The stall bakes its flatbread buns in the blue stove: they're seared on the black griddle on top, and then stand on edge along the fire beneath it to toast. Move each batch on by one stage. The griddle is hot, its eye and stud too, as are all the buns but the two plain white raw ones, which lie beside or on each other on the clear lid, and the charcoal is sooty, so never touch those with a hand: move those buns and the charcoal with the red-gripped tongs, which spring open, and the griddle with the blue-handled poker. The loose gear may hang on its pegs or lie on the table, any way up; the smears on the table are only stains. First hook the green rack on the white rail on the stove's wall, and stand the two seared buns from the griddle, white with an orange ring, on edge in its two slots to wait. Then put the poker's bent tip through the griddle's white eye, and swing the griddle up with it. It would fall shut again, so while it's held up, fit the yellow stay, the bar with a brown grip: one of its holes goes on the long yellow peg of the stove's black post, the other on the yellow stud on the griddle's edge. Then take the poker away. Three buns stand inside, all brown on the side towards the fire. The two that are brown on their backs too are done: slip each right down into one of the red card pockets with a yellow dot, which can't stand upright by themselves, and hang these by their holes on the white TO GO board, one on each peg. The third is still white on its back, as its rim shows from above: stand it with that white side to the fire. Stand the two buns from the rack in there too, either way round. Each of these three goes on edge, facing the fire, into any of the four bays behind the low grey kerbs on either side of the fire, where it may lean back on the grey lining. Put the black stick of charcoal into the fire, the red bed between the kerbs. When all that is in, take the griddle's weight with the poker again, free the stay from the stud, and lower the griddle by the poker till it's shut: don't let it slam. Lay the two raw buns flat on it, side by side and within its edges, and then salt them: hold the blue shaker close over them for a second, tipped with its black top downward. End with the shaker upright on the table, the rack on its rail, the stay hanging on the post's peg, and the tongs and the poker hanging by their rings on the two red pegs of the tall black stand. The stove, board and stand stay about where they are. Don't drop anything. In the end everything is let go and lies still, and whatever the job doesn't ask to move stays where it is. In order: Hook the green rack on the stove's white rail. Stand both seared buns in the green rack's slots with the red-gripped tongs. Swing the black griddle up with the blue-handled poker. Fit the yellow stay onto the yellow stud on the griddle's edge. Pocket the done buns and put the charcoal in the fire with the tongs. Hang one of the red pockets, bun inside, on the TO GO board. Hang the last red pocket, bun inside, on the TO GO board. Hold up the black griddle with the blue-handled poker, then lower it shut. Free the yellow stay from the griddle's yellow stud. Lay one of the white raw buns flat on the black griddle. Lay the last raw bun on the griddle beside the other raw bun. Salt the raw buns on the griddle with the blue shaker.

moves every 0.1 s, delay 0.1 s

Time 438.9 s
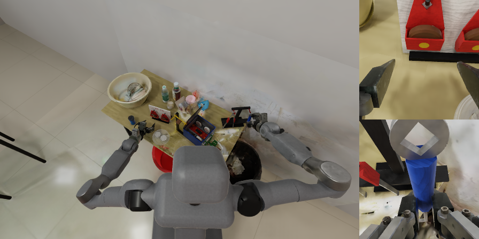C559 R618784412494578562599498513018e650688286 L440804428531541586594500466076e384746283

R470484491503492501490
R469486493503492501490
R466484496503492501490
R464484497503492501490e499489504
R478490499502495500490e498488505
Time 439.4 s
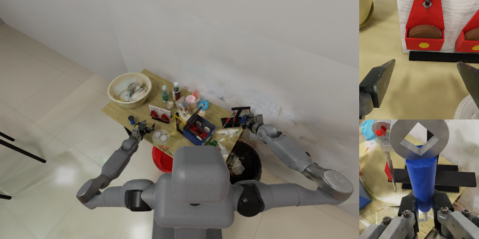C559 R602776409483575564596499526018e651692281 L440804428531541586594500466076e384746283

R479489500501494499490
R473486502501493500490
R466481504502491500490
R480489503502495500490
R476484509502494500490
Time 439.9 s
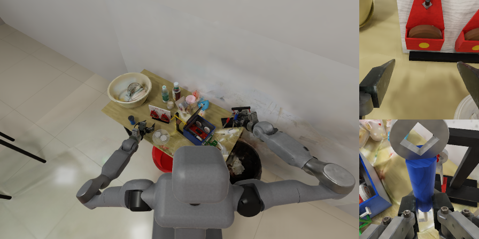C559 R590769410476573564593498537018e649684286 L440804428531541586594500466076e384746283

R466476515502490501490e486462528
R463465526503488500490e480455534
R471466530503490499490
R471464532503490500490
R469464529502490500490
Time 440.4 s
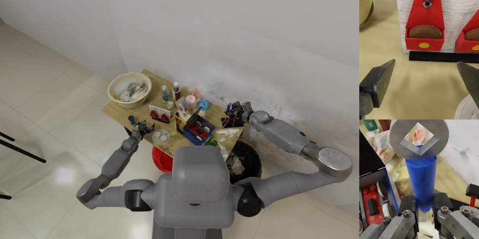C559 R573755420464570562585498552018e642669298 L440804428531541586594500466076e384746283

R468463528503490500490
R465463525502490501490
R464463522502491501490
R463462521502492501490
R462466517501492501490
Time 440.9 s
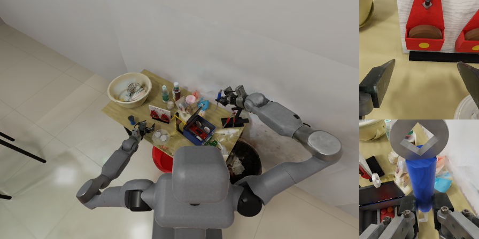C559 R556737432452567556575498566018e632659311 L440804428531541586594500466076e384746283

R462469516501492502490e473481520
R474482509501495501490e480485513
R487493505
R494500501500499500490
R494499501
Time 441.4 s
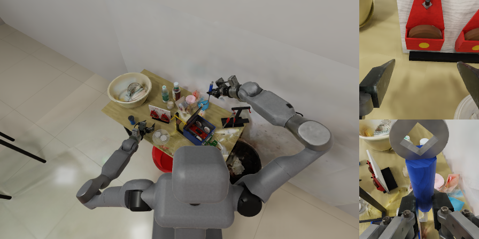C559 R542727436445565552568499573018e624652318 L440804428531541586594500466076e384746283

R493499500
R492499500500499500490
R493500500
R496500500e494495502
Re496495501
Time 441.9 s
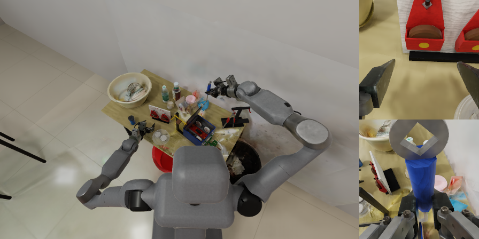C559 R539726436444565552567499574018e622652319 L440804428531541586594500466076e384746283

hold
hold
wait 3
R499500501500499501490
R497500501
R495501497
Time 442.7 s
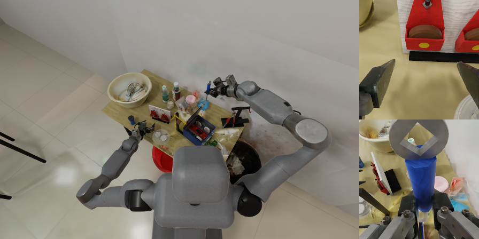C559 R538726437444565551567499574018e621650319 L440804428531541586594500466076e384746283

R492501493
R493500493
R495499494
R495499494
R494499494
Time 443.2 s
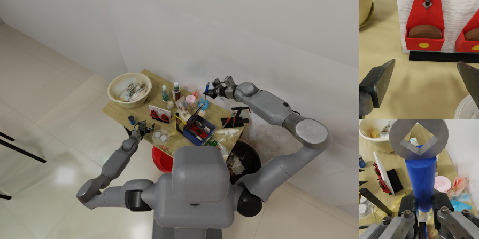C559 R536726434444565551567499574018e621650319 L440804428531541586594500466076e384746283

R496500495
R496499498
R495499501501500501490
R494499502
R496500500e495495501
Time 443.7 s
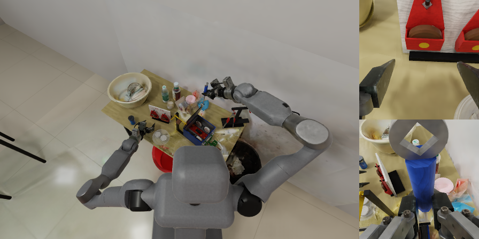C559 R534725434443564552567499574018e621650319 L440804428531541586594500466076e384746283

R497500500e495495500
hold
hold
hold
hold
L508494494497500493462
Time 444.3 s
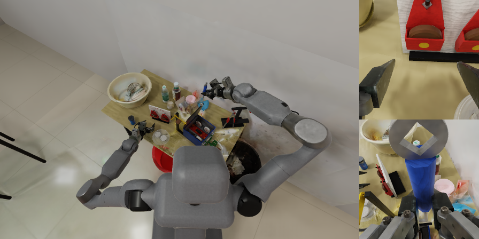C559 R533725434443564552567499575018e620649319 L440804428531541586594500466076e384746282

L516488489495499485462
L521482487495499482471
L522483486494499482490
L521483486494500482500
L521482486495500481500
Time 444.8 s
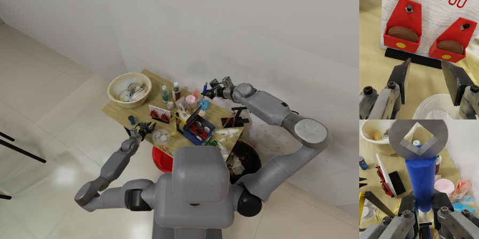C559 R533725434443564552567499575018e620649319 L448798422541540582590470469039e383745279

L520483486495499481500
L520483486494499482500
L520482486494500482500
L520480486495500481500e505507487
L519481486495500481500e507509486
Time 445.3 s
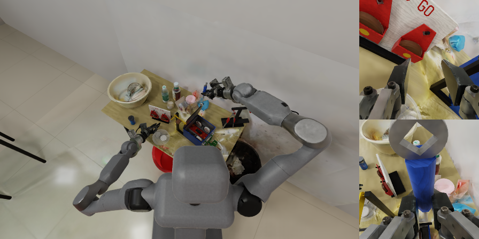C559 R533725434443564552567499575018e620649319 L458789415552533579575439476039e383745274

L520481486495500481500
L520479485494499481500
L522479484494499481500
L524478483495500481500
L524478482495500481500
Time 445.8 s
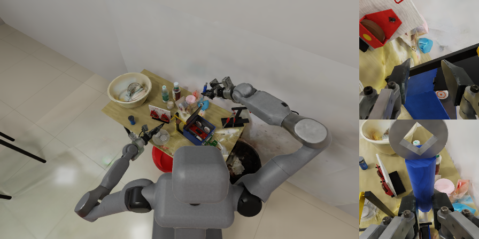C559 R533725434443564552567499575018e620649319 L468779407561522576549414485039e386749268

L526476481494500481500
L527475480494500481500
L528475481495501481500e515515484
L528476483495500481500e518518485
L520483491496500486500
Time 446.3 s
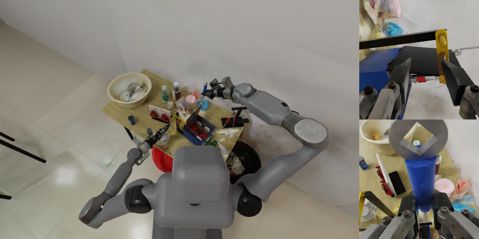C559 R533725434443564552567499575018e620649319 L481768398566508575517402495039e390754261

L513490497498500492500
L509495500499500495500
L509496500499500495500
L508496500498500495500
L507496501498500496500
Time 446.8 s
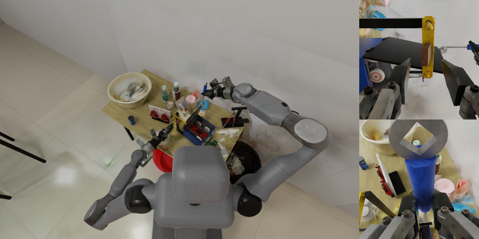C559 R533725434443564552567499575018e620649319 L487764396567502575504400499039e395758260

L507496501499500496500
L505497500
L502499500
hold
hold
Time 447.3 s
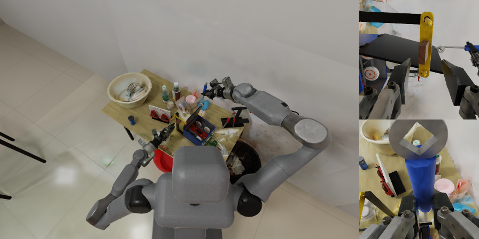C559 R533725434443564552567499575018e620649319 L489763397567500575500400501039e397760260

L506499505
L510499510
L510500511
L505500506
L505500505
L505501506
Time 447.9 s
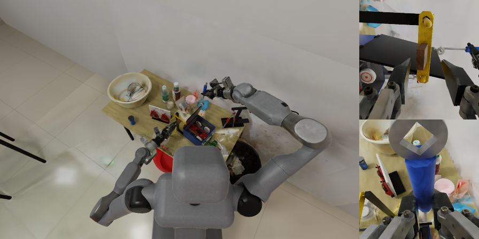C559 R533725434443564552567499575018e620649319 L492762400567500575499400501039e399763264

L506500506
L505501506
L505501506
L505501506
L503501504
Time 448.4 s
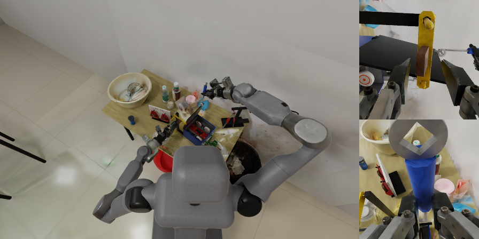C559 R533725434443564552567499575018e620649319 L495762403567500575499400501039e401766267

hold
hold
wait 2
L501500500500501500495
L501500500500500500495
L500500500500500500492
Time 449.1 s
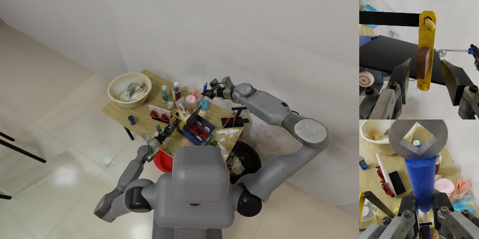C559 R533725434443564552567499575018e620649319 L495762404567500574499400501037e401766268

L500500499500500500492
L500500499500500500492
L500500499500500500492
L500499499500500500492
L500499500500500500492
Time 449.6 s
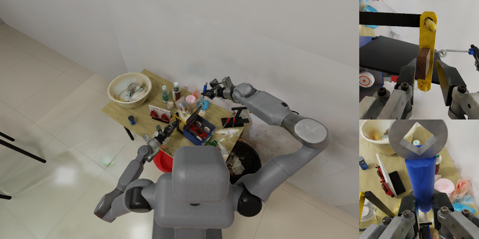C559 R533725434443564552567499575018e620649319 L495763403567500574499400501025e401766268

L500499500500500500492
L499500500500500500492
L499500500500500500492
L500500500500500500493
L500500500500500500495
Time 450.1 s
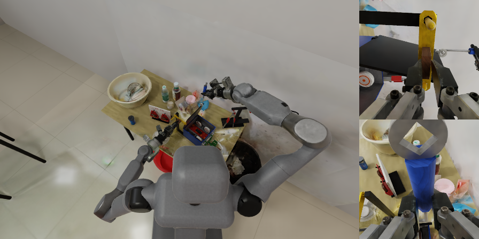C559 R533725434443564552567499575018e620649319 L496763403567500574499400501012e401766268

L499500500500500500495
L499500500500500500495
L500500500500500500495
L495500495500500500506
L489500490
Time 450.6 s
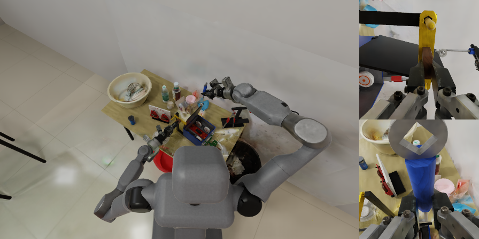C559 R533725434443564552567499575018e620649319 L495763403567500574499400501010e401766267

L487501487502500502500
L488502488503500504500
L493504494507500508500
L497506499511500512500
L498507501512499513500
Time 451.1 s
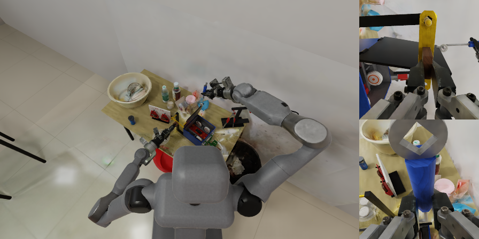C559 R533725434443564552567499575018e620649319 L491764399567500574508401493010e397762263

L498507501512499514500
L498507502512500514500
L498507503512500514500
L498507504512500513500e500501503
L499506504511500513500e501502504
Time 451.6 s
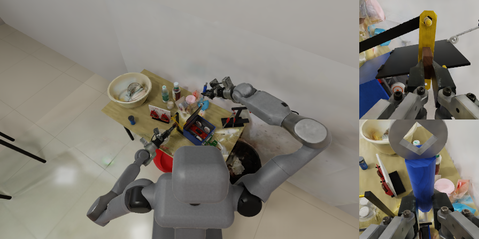C559 R533725434443564552567499575018e620649319 L490768399567500574533410470010e396760264

L498506506511500513500
L498505505512500513500
L497506506512500514500
L498505506512500514500
L497505506512500514500
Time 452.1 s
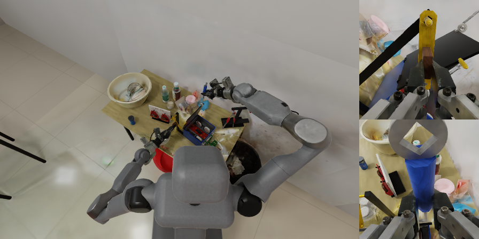C559 R533725434443564552567499575018e620649319 L490771402567500574553430452010e395760267

L497505506512500513500
L496504506512500514500
L496504506512500514500
L496503507512500514500e501502505
L496503507512500514500e502502505
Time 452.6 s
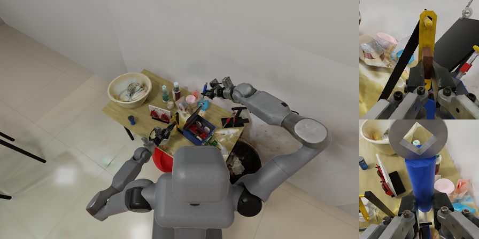C559 R533725434443564552567499575018e620649319 L488773405567500574568458439010e394759270

L496501507512500512500
L496501507511500512500
L497501505507500508500
L497500505507500508500
L497501506510500511500
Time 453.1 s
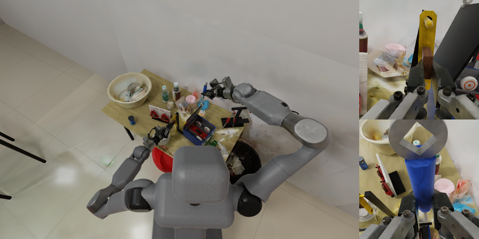C559 R533725434443564552567499575018e620649319 L487774408567499574573485434010e394760273

L497500505507500509500
L499500502502500503500
hold
hold
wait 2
L500499500500500500525
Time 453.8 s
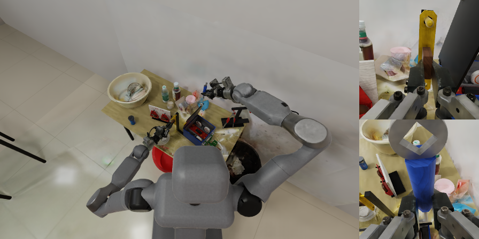C559 R533725434443564552567499575018e620649319 L486774409567500574574496433010e393759274

L500499500500500500525
L500500500500500500519
L499500500500500500506
hold
hold
